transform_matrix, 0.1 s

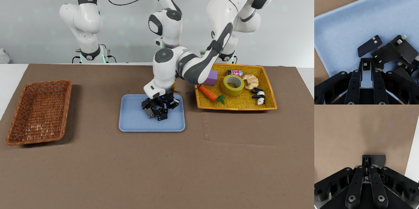R 211 53 23, 8 -1 -100, -100 2 -8, 6. L 458 27 26, 1 7 -100, -29 -95 -7, 18. Camera 1033 -45 868, -58 3 -81, 2 100 2
right matrix: -0.018 -0.996 0.085 0.211 -1.000 0.017 -0.011 0.053 0.010 -0.085 -0.996 0.023; gripper: 0.006
left matrix: 0.956 -0.294 0.009 0.458 -0.294 -0.953 0.070 0.027 -0.012 -0.070 -0.997 0.026; gripper: 0.018

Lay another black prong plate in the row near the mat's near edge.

right matrix: -0.017 -0.996 0.083 0.210 -1.000 0.016 -0.009 0.054 0.007 -0.083 -0.997 0.025; gripper: 0.000
left matrix: 0.956 -0.294 0.007 0.458 -0.293 -0.953 0.071 0.027 -0.015 -0.070 -0.997 0.026; gripper: 0.017
